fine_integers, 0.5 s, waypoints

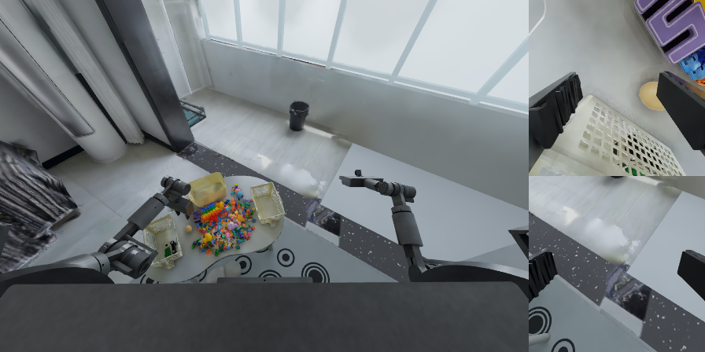R 714 -493 223, 74 3 -67, 1 -100 -3, 96. L 556 474 78, -6 9 -99, -37 -93 -6, 58. Base. Camera 62 -2 1029, 64 0 -77, 0 -100 0
71395,-49291,22304,-28424,42,-12600,9600,55626,47363,7846,-30116,5700,1114,5757,0,0,0

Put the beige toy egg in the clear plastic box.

71397,-49286,22308,-28424,44,-12603,9600,54665,46717,7877,-30046,5726,1239,5620,-23,-6,-5
